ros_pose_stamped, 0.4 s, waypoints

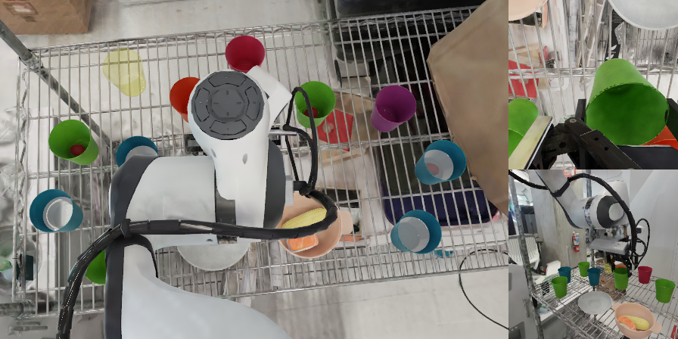R 766 10 116, 19 1 -98, 0 100 1, 74. Camera 531 -2 855, 25 -2 -97, -8 -100 0
pose: {position: {x: 0.7661, y: 0.0103, z: 0.1161}, orientation: {x: -0.001, y: 0.996, z: 0.004, w: 0.094}}
gripper: {position: 0.0743}

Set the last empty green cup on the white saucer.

pose: {position: {x: 0.6881, y: 0.0368, z: 0.1261}, orientation: {x: -0.031, y: 0.995, z: 0.002, w: 0.094}}
gripper: {position: 0.0338}
